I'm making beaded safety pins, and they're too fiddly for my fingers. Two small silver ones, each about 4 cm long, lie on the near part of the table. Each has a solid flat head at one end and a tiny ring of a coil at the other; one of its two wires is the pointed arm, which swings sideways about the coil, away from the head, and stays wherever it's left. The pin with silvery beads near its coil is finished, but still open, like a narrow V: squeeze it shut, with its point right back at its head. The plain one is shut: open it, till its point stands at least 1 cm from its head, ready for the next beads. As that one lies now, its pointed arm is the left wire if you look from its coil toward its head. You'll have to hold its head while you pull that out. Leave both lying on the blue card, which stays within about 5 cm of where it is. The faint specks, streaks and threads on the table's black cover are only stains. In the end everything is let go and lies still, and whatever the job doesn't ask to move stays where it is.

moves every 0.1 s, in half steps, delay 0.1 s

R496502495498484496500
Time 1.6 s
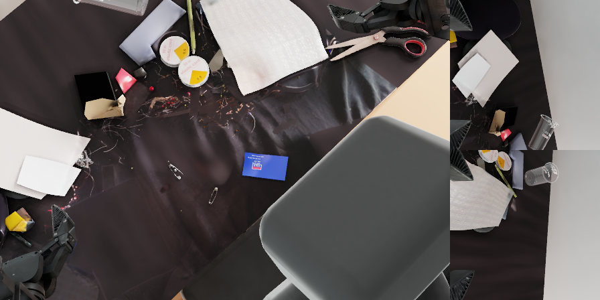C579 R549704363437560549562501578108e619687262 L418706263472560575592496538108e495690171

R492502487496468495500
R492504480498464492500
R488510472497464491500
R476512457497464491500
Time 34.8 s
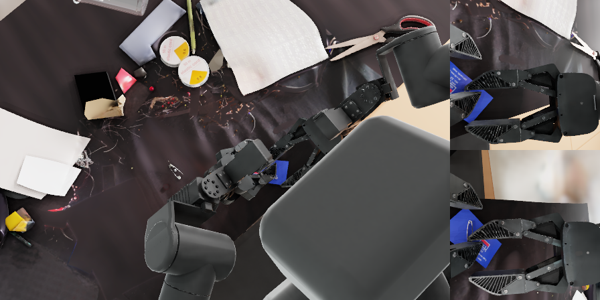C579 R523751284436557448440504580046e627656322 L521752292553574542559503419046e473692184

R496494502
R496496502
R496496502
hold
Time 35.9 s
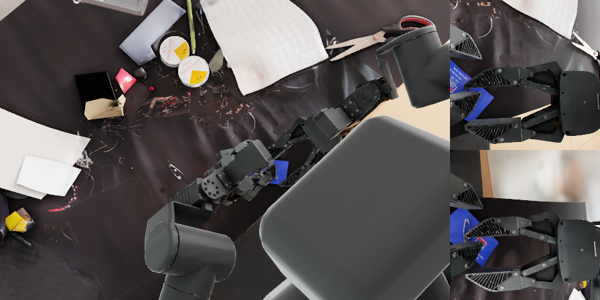C579 R522751284435556449440503580046e627656322 L521752292553574542559503419046e473692183

R502512497
R502512497
R504514498
R506514499
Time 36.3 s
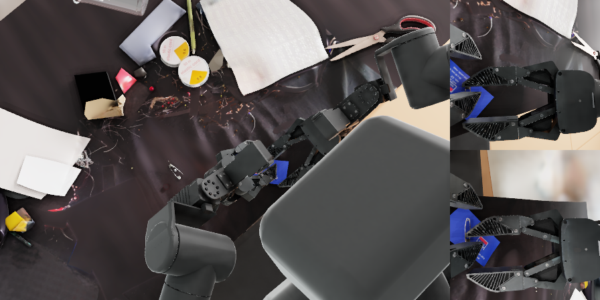C579 R522752284435556449440503580046e627657322 L521752292553574542559503419046e474692183

R507514497
R507512497
R507512497
R507512497
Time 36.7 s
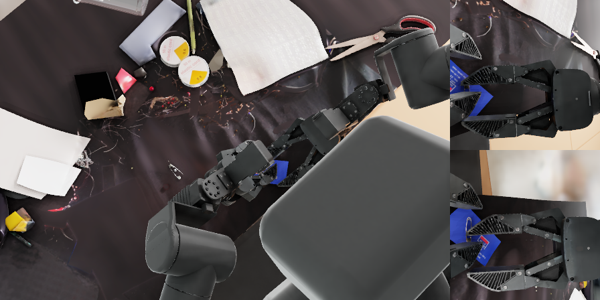C579 R522752284434555449440503580046e626658321 L521752292553574542559503419046e474692183

R508512498
R508512498
R508512498
R509512497
R509512497
R508512498
R508512498
R509512497
R509512497
R508512498
R508512498
R506504499
R500498500
R500492500
R502488501
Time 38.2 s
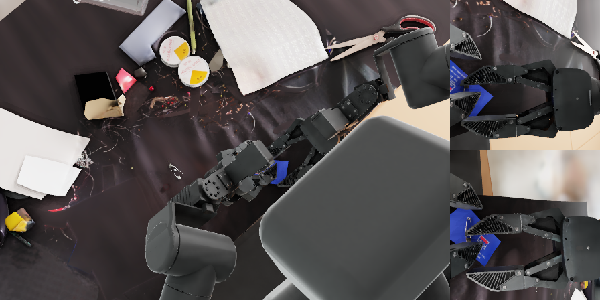C579 R522752284435556449440503580046e626657322 L521752292553574542559503419046e474692183

R505490496
R507492493
R506500495
R505510496
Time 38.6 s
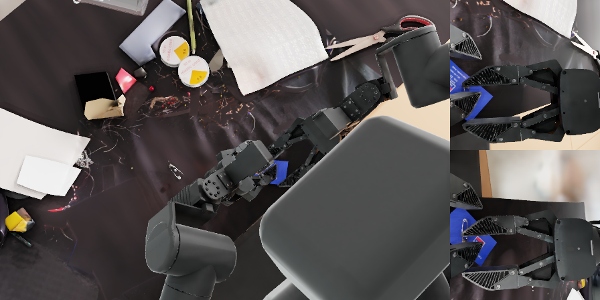C579 R522750284435556449440503580046e627656322 L521752292553574542559503419046e474692183

R504512498
R503510495
R503508495
R502506497
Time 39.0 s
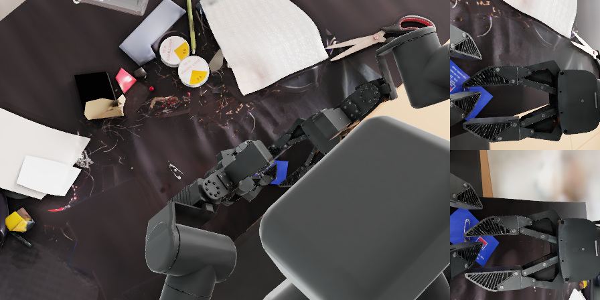C579 R522751284435556449440503580046e627656322 L521752292553574542559503419046e474692183

R502504497
R502504497
R502502497
R502502497
R502502497
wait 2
